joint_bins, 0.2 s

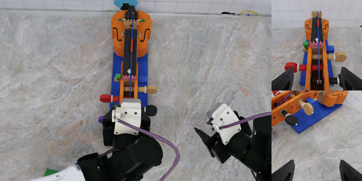R joints 15 48 30 -15 -18 -24, 270 -181 164, 70 49 -52, 66 -72 20, 59. L joints -65 91 53 5 -59 -29, 296 15 188, 96 -2 -28, -2 -100 0, 59. Camera 1 8 841, 47 -2 -88, 1 -100 2

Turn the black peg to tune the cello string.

128 127 127 128 128 128 165 128 128 128 128 128 128 167
